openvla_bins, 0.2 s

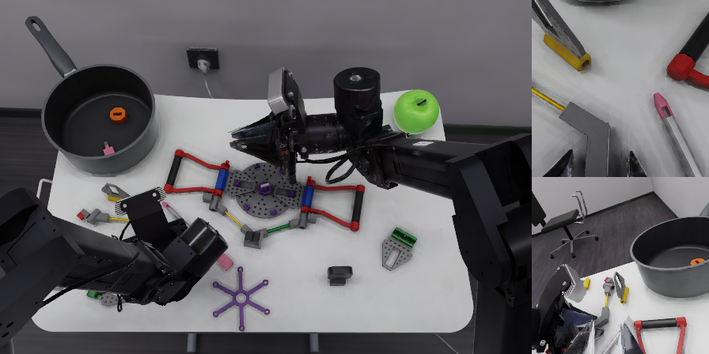R -39 -55 760, -99 6 13, 5 -72 70, 16. L -192 94 865, -34 -27 90, 91 -34 24, 31. Camera 841, 2 -42 -91

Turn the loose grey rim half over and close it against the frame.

128 128 128 128 128 128 50 128 128 128 128 128 128 93
